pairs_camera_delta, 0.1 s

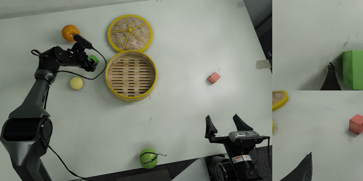R 309 102 623, -9 -79 61, 99 -2 12, 100. L -207 -135 787, 31 -11 94, 78 59 -19, 53. Camera 748, 0 -27 -96

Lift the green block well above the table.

L: position x=+3 y=-2 z=+1 rotation rx=+0.5 ry=+0.0 rz=+0.5 grip=-42
